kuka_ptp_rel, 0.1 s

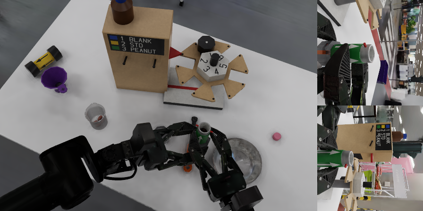R joints -15 -41 61 -98 -30 -22 -9, 442 14 134, 72 70 -1, 70 -72 0, 32. L joints 6 29 -27 -112 16 14 -13, 440 6 87, 67 -69 -29, -72 -70 1, 46. Camera 158 -4 826, 39 19 -90, 43 -90 0

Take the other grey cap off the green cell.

R: PTP_REL {A1 -1.02, A2 -0.30, A3 -0.03, A4 1.91, A5 -1.27, A6 -1.47, A7 4.73}
R: GRIP(19.6)
L: PTP_REL {A1 -1.58, A2 1.08, A3 -0.06, A4 1.54, A5 0.79, A6 -0.87, A7 -3.57}
L: GRIP(34.2)
